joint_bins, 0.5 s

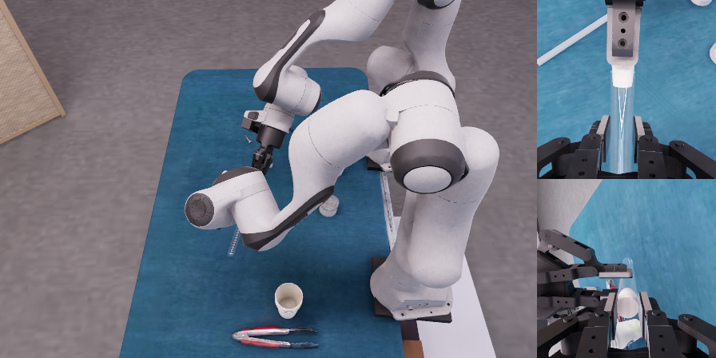R joints 57 -4 -30 -150 106 145 -96, 415 49 191, 26 78 -57, -18 -54 -82, 18. L joints -2 4 -1 -138 -42 124 89, 436 116 160, -18 -54 -82, -95 31 1, 19. Camera 314 730 1182, 5 -57 -82, -100 -9 0

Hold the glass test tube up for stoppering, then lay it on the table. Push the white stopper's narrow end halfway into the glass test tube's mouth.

128 128 128 128 130 127 127 149 129 128 127 128 128 128 128 0
